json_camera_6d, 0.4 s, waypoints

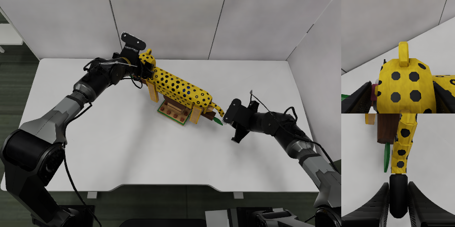R 218 25 773, -25 0 97, 50 -86 13, 19. L -97 -176 775, 32 -30 90, 87 48 -15, 61. Camera 856, 2 -43 -90
{"right": {"position": [0.218, 0.025, 0.773], "rotation": [-0.831, -0.513, -0.217, 0.497, -0.858, 0.128], "gripper": 0.019}, "left": {"position": [-0.097, -0.176, 0.775], "rotation": [0.383, -0.825, -0.416, 0.867, 0.476, -0.146], "gripper": 0.061}}

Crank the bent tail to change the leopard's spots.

{"right": {"position": [0.225, 0.013, 0.774], "rotation": [-0.829, -0.516, -0.216, 0.498, -0.857, 0.134], "gripper": 0.013}, "left": {"position": [-0.097, -0.177, 0.775], "rotation": [0.383, -0.825, -0.416, 0.867, 0.476, -0.146], "gripper": 0.021}}
